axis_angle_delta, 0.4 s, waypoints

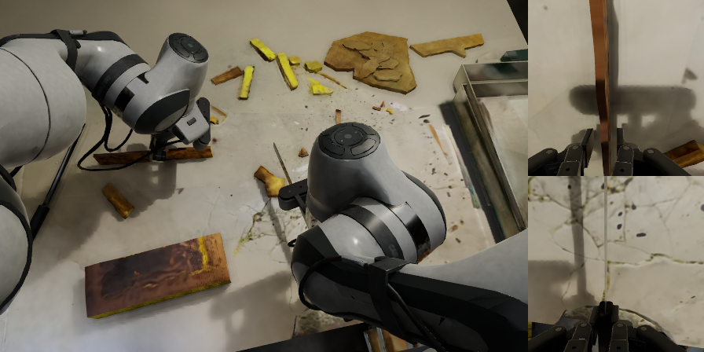R 259 -123 96, -20 -3 -98, 18 -98 -1, 17. L 607 205 41, 4 41 -91, -99 10 1, 29. Camera 147 21 772, 43 -8 -90, -19 -98 0

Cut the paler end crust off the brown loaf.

right position: 0.0 0.0 0.0; gripper: 0.0
left position: -1.3 0.1 4.3; rotation: -1.00 0.01 0.09 0.6; gripper: 2.9
